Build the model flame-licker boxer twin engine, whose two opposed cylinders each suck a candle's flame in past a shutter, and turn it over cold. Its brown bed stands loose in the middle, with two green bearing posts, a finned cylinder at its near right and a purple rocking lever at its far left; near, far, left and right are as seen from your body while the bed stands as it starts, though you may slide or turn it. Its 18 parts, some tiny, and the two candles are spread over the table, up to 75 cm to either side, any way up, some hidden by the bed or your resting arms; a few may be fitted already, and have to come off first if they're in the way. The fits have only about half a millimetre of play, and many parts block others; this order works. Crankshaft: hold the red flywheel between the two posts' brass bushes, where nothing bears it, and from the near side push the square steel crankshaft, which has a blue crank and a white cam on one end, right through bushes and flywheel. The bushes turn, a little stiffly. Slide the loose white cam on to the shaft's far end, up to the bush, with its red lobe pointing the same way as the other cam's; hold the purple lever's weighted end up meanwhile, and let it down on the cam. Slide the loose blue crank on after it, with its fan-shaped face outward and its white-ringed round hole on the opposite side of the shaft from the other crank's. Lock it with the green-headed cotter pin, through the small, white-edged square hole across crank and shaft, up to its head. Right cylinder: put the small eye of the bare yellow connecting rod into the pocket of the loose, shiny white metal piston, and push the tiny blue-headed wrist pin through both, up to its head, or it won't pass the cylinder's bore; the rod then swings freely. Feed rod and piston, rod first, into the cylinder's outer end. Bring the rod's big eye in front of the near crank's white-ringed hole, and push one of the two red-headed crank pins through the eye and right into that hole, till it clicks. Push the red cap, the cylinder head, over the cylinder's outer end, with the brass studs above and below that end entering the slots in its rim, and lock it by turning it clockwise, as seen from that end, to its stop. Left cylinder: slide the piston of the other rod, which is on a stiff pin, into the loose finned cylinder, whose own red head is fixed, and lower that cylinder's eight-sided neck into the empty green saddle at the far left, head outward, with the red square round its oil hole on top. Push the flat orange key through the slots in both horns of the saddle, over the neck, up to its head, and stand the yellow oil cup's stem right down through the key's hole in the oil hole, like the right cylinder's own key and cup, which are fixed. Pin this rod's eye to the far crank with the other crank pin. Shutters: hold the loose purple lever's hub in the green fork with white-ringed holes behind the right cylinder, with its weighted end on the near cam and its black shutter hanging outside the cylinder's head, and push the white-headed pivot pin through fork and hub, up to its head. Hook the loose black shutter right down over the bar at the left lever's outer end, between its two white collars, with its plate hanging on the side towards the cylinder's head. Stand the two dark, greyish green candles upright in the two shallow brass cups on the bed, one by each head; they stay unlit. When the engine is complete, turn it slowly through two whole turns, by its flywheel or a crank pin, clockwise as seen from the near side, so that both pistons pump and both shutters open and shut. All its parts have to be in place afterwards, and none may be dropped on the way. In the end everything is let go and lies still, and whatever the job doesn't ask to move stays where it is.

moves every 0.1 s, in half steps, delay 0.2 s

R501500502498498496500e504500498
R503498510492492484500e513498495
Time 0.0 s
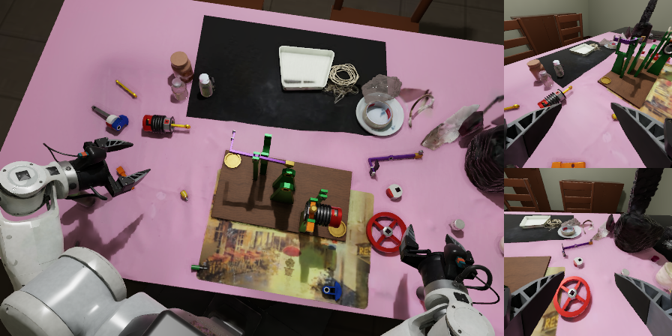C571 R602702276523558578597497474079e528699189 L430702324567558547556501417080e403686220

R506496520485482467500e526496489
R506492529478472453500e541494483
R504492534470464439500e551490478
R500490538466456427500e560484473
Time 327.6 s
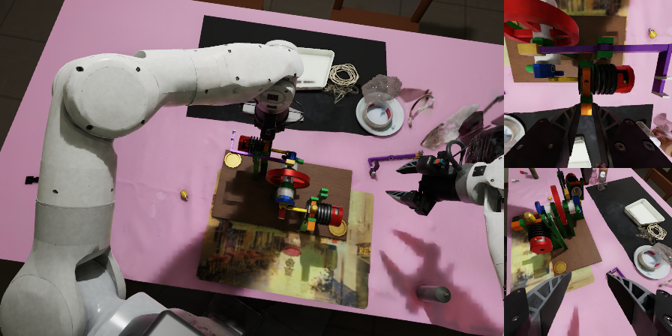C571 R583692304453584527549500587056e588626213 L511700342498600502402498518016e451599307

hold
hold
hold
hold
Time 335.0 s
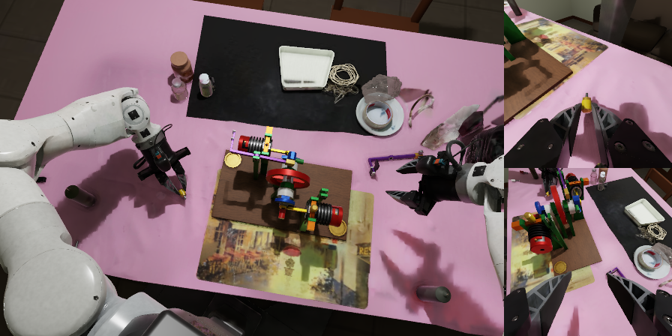C571 R583692304453584527549500587056e588626213 L451734311535571439414499449015e394636300

L538458503505512506490e509484509
L567420503513524511490e515468515
L578390502522532516490e519456519
L568378500527530517490e517448516
L548390497527524517490e512452510
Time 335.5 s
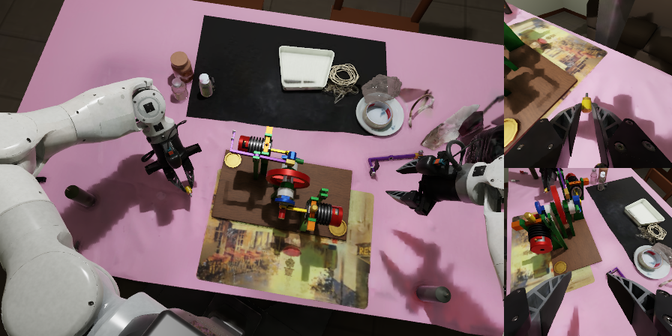C571 R583692304453584527549500587056e588626213 L458723311523577440409495458015e395633301

L528426497520516512490e507468505
L512468498510508502490e504486503
L503494501
hold
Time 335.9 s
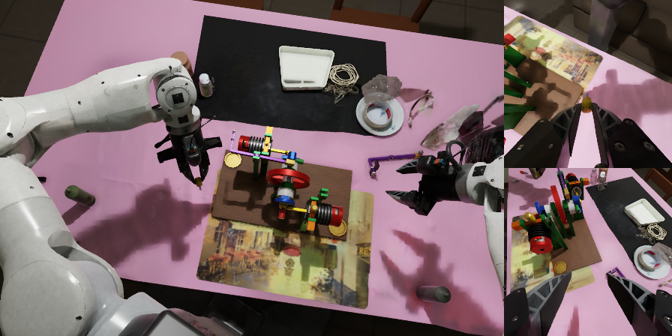C571 R583692304453584527549500587056e588626213 L467705311507587451405491471015e398625303

hold
hold
L513492507507504501490e511492508
L551468523527514504490e535474520
L598430541553526506490e570444534
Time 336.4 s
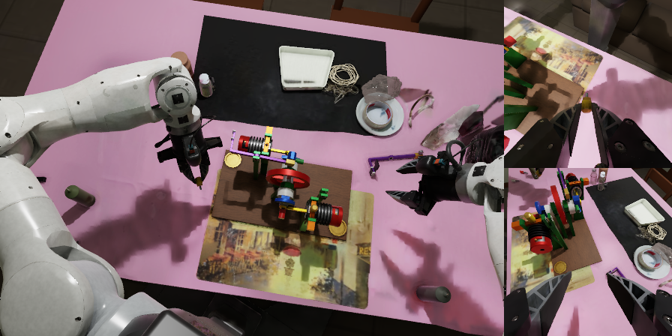C571 R583692304453584527549500587056e588626213 L467704311506588453405491471015e401622304

L637392550576534503490e594412532
L652360549594538498490e605386515
L650342536598538494490e602372492
L633342516593534487490e589376471
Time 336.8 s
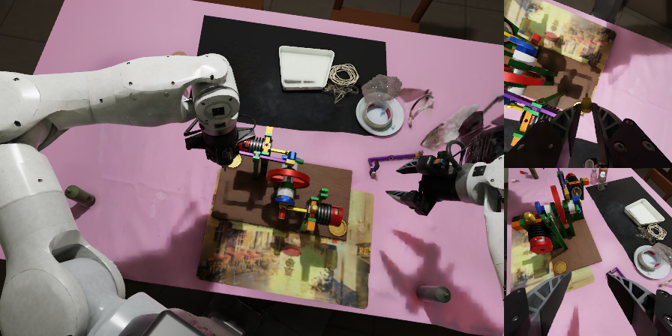C571 R583692304453584527549500587056e588626213 L491686322498600502401498488015e414608307

L602366501575528488490e567398460
L562414493547518491490e541436470
L525464496519508497490e517472484
L505492497
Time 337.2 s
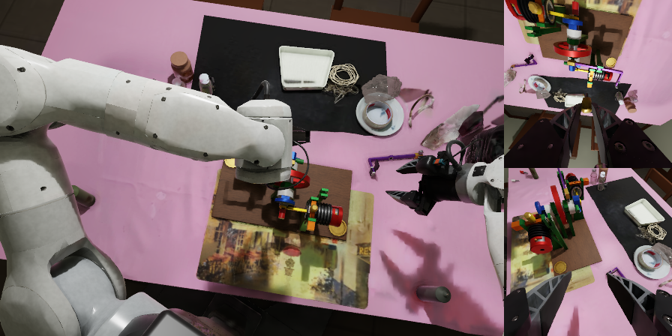C571 R583692304453584527549500587056e588626213 L511661324509587548400507507015e428590304

hold
hold
hold
L500522509505498502490e510502502
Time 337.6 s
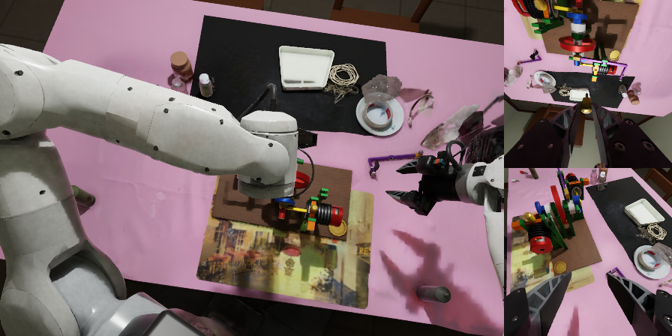C571 R583692304453584527549500587056e588626213 L513659324511585552401507509015e431588303

L495572530515498503490e531512511
L486630541524502508490e550526519
L476656535526510511490e563536521
L474642518523516510490e559538519
L478596505515514508490e542528512
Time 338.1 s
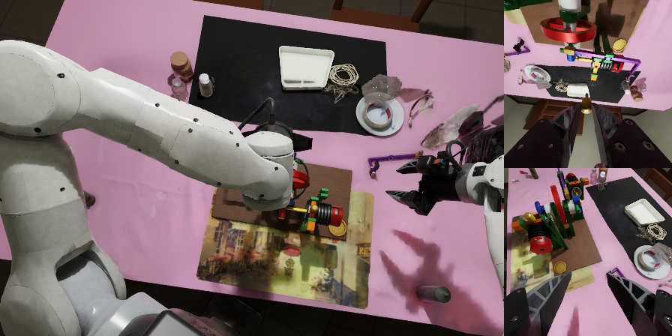C571 R583692304453584527549500587056e588626213 L513678332511574566401504512015e437591305

L486546496505508504490e519514506
L495514496
hold
hold
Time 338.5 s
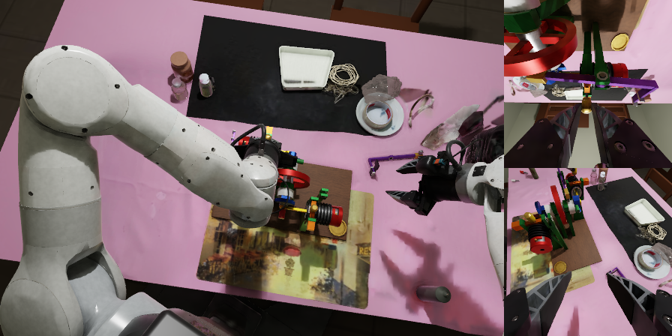C571 R583692304453584527549500587056e588626213 L510690333513570570402500518015e443595307

hold
L499504498496500502490
L500506500494500501490
L501506502494498501490
L501504502
L501504502496500500490
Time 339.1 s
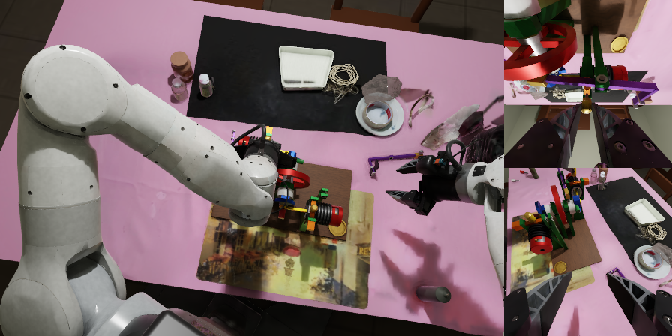C571 R583692304453584527549500587056e588626213 L510691332513572568402500519015e443595307

L499506503494500501490
L499506503491498500490
L501504502
hold
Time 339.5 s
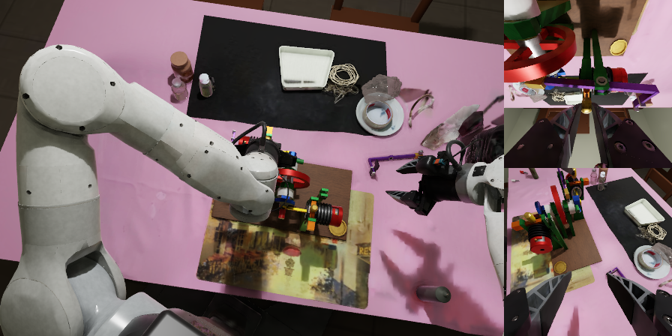C571 R583692304453584527549500587056e588626213 L509692332512575565402500519015e442596307

hold
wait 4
L500500500503500501490
L499502498
L499504498
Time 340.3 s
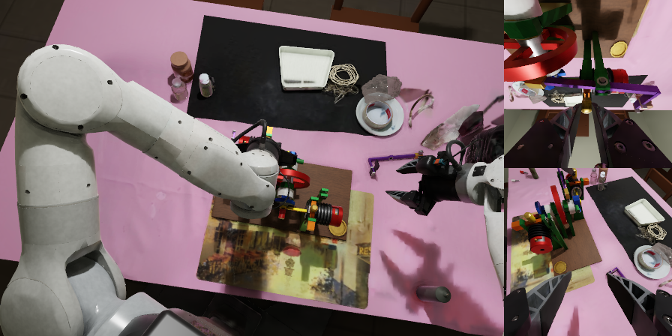C571 R583692304453584527549500587056e588626213 L510692333512576564402500518015e441596308

L499508498
L499508498
L500508500
L500508500
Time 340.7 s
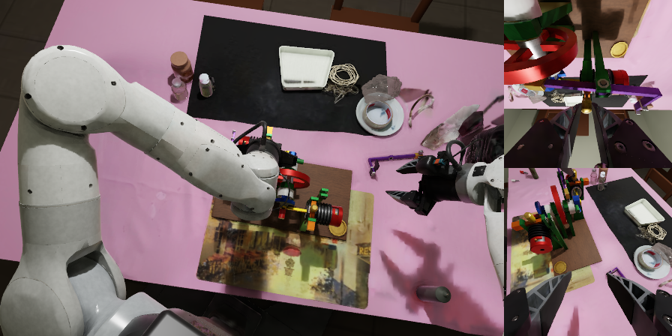C571 R583692304453584527549500587056e588626213 L510693333512575565402500518015e442597308

L500508500
L500506500
L500508500
L500508500
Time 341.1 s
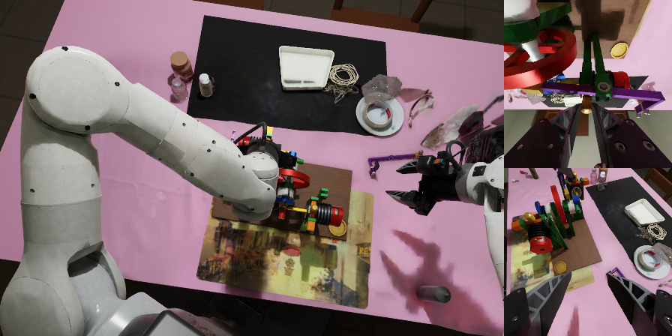C571 R583692304453584527549500587056e588626213 L510695333512575565402500518015e442597308

L500504500
hold
hold
hold
